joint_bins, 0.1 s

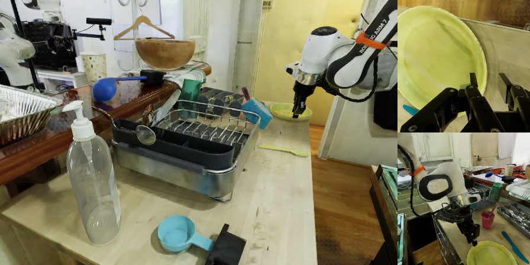R joints -42 10 -4 -141 -49 166 -11, 381 -377 45, 7 -36 -93, -18 91 -37, 29. Camera 392 585 378, 37 -81 -45, -91 -42 2

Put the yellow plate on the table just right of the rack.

128 130 128 129 127 129 129 84
